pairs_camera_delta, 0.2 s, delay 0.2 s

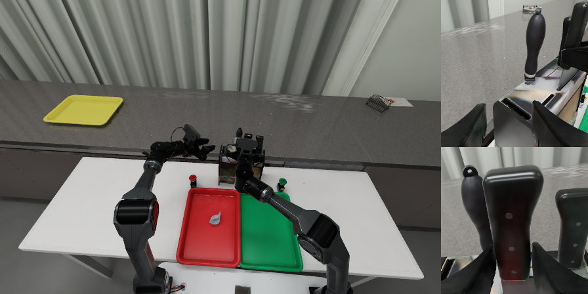R 106 2 852, 13 -48 87, 99 16 -5, 29. L -50 -11 860, 77 -19 62, 58 61 -54, 41. Camera 894, 1 -70 -72

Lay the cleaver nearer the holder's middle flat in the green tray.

R: position x=+7 y=-58 z=-80 rotation rx=+4.6 ry=+1.2 rz=-0.7 grip=-29 | L: rotation rx=+0.0 ry=+0.1 rz=+0.1 grip=+1
